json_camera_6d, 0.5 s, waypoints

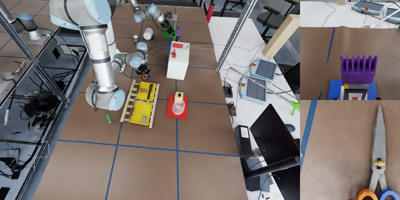R -59 -209 1356, 0 57 82, 99 -12 8, 22. L 229 -656 1505, 70 46 55, -7 81 -58, 59. Camera 1014, 1 -57 -82
{"right": {"position": [-0.059, -0.209, 1.356], "rotation": [-0.143, -0.811, 0.568, 0.990, -0.116, 0.083], "gripper": 0.022}, "left": {"position": [0.229, -0.656, 1.505], "rotation": [0.713, -0.371, -0.595, -0.066, 0.809, -0.584], "gripper": 0.059}}

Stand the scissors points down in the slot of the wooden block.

{"right": {"position": [-0.055, -0.227, 1.323], "rotation": [-0.144, -0.811, 0.567, 0.990, -0.117, 0.084], "gripper": 0.012}, "left": {"position": [0.229, -0.656, 1.505], "rotation": [0.713, -0.371, -0.595, -0.066, 0.809, -0.584], "gripper": 0.059}}
